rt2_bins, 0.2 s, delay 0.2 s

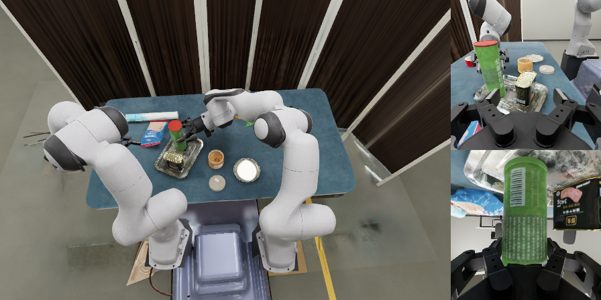R 470 252 118, -34 89 -30, -93 -35 0, 64. L 338 417 162, 7 -95 -31, -100 -7 0, 85. Camera -185 11 1161, 48 -1 -88, 3 -100 2

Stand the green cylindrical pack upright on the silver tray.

0 128 128 128 128 128 128 0 128 128 128 128 128 128 0
